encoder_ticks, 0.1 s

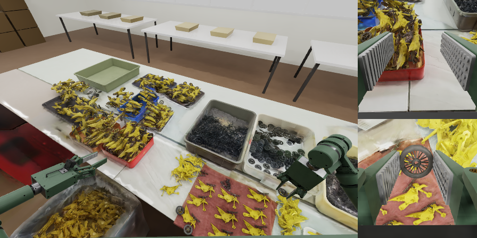R joints 120 -67 67 103 36 -120 -94, 398 -485 133, 0 -1 -100, -83 -56 0, 37. L joints -52 -52 103 -142 -9 28 -11, 500 335 249, 78 -47 -41, -52 -85 0, 51. Torso joints 246. Base. Camera 112 1 834, 74 -2 -67, -1 -100 1
3419,1289,2811,3215,2454,684,974,37,1452,1456,3225,434,1947,2366,1919,51,246,0,0,2048

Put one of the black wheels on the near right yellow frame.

3350,1233,2789,3297,2394,661,1111,33,1452,1456,3225,434,1947,2366,1919,53,246,0,0,2048
